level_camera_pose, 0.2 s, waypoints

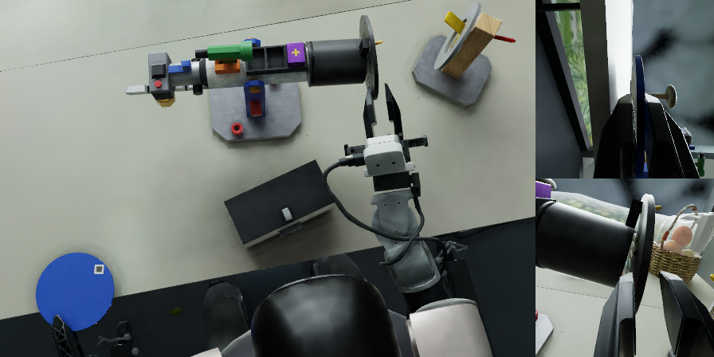R 149 769 277, -13 -15 98, 96 -27 8, 16. L -311 909 -30, -42 4 91, 2 -100 5, 5. Camera 933, 0 98 20, 100 0 0
R537692319487485598596473508016 L422727242458504591502400505005

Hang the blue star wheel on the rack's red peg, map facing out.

R538693316487485598596473508016 L434721255464508593514402514000
